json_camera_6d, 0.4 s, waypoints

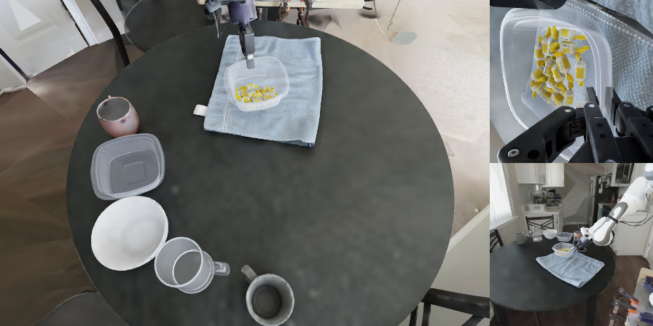R 16 -291 808, 17 92 35, -11 -33 94, 15. Camera 676, 0 -45 -89
{"arm": {"position": [0.016, -0.291, 0.808], "rotation": [-0.979, 0.198, -0.049, -0.114, -0.333, 0.936], "gripper": 0.015}}

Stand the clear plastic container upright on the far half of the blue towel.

{"arm": {"position": [0.034, -0.268, 0.823], "rotation": [-0.984, 0.158, -0.083, -0.133, -0.342, 0.930], "gripper": 0.000}}
